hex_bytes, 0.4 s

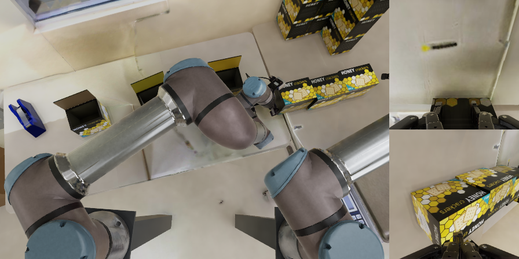R 759 991 533, -66 65 38, -74 -65 -19, 0. L 330 1121 464, 48 87 12, -25 0 97, 43. Camera 1160, -3 95 30, 100 3 0

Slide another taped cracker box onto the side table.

7F886277C8008008005F06F180689480080080080A
